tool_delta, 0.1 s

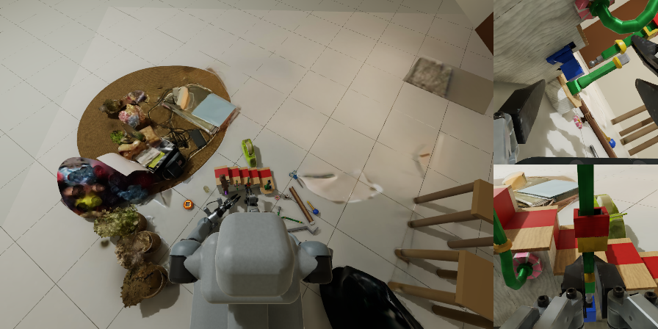R 31 1275 401, -17 27 95, 99 2 17, 10. L -35 1347 363, 75 -8 66, 28 -86 -42, 79. Camera 1453, 2 91 41, 100 -2 0

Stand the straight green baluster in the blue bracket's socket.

R500497505502502497490 L500500500500500500501
